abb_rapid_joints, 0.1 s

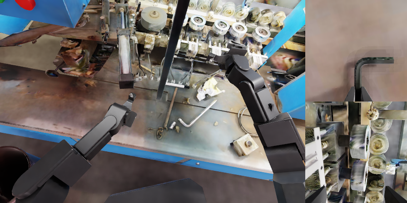R joints -49 37 30 -76 34 29 33, 676 -371 272, 95 -24 -21, 20 -6 98, 57. L joints 51 -23 -69 78 55 15 -71, 508 93 28, 21 -14 -97, -56 -83 0, 6. Camera 230 88 766, 42 -16 -89, -18 -98 9
T_ROB_R: MoveAbsJ [-49.4,36.6,29.9,-75.8,33.6,29.2,32.8], vmax, fine, tool0;
T_ROB_R: g_MoveTo 57.0;
T_ROB_L: MoveAbsJ [50.9,-22.9,-69.0,78.1,55.4,15.3,-71.4], vmax, fine, tool0;
T_ROB_L: g_MoveTo 5.7;

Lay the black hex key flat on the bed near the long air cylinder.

T_ROB_R: g_MoveTo 57.5;
T_ROB_L: MoveAbsJ [51.3,-22.1,-70.4,76.7,56.0,14.9,-70.3], vmax, fine, tool0;
T_ROB_L: g_MoveTo 0.0;
